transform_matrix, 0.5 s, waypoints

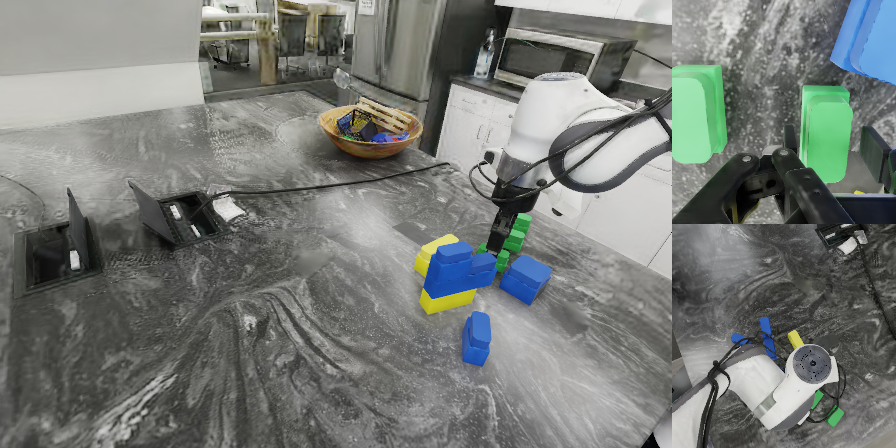R 409 -106 35, -1 0 -100, -1 100 0, 49. Camera 379 578 497, 43 -70 -57, -83 -55 5
matrix: -1.000 -0.012 -0.013 0.409 -0.012 1.000 -0.001 -0.106 0.013 -0.001 -1.000 0.035; gripper: 0.049

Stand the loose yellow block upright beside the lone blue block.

matrix: -1.000 -0.005 -0.002 0.414 -0.005 1.000 -0.003 -0.105 0.002 -0.003 -1.000 0.031; gripper: 0.064
